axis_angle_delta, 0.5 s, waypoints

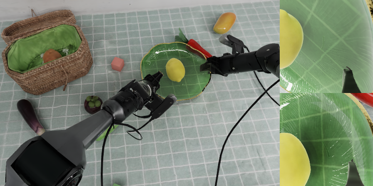R 499 -259 31, 40 48 -78, -2 -85 -53, 34. L 443 -41 34, 53 -24 -82, -44 74 -50, 34. Camera 96 23 686, 45 -4 -89, -10 -100 0

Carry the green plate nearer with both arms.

right position: 0.0 0.0 0.0; gripper: 0.0
left position: 0.0 0.0 0.0; gripper: 0.0
